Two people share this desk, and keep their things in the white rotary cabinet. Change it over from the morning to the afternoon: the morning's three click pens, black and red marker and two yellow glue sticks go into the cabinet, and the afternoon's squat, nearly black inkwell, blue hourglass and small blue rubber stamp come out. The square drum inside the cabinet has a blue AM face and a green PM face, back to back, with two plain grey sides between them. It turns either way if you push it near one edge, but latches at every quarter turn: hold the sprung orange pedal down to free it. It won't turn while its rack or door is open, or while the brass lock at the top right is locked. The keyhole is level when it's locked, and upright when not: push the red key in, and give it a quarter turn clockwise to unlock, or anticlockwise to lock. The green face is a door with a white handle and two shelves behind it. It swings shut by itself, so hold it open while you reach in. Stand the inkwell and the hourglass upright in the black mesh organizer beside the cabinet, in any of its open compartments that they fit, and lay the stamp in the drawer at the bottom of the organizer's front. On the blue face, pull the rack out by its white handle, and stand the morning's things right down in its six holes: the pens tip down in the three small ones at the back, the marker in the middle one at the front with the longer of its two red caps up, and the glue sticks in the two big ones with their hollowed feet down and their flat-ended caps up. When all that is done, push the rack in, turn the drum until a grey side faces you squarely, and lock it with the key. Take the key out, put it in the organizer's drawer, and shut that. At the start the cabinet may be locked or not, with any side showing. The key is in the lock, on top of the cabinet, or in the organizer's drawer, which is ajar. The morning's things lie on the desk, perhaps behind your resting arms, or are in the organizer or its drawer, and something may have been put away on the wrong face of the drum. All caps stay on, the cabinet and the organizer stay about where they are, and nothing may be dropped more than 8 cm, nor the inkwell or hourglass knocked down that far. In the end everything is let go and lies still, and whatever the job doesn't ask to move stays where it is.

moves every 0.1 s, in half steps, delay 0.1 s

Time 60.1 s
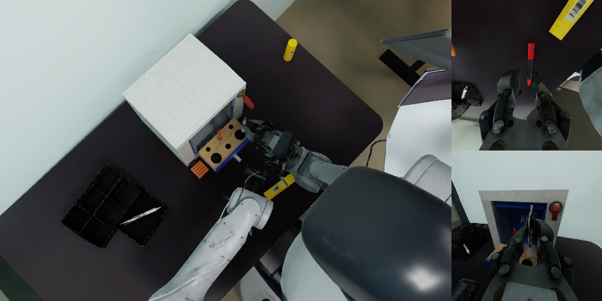C578 R507768326419470550553499585010e631775264 L510815269498600506591504459023e465747202

R481504512 L503508492489504503500
R484504509 L500508492491504503500
R484504507 L499506493493504501500e489472524
R487506507 L502506493493504501500e489468527
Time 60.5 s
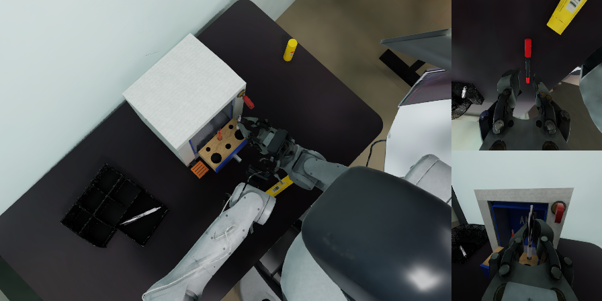C578 R504769328419470550553499585010e628776265 L510816267497600500590503457023e464744207

R487504507 L496504496494502503500
R487504507500500503500 L500506494493502501500
R491502503 L500504497e494472522
L500502500e491472520
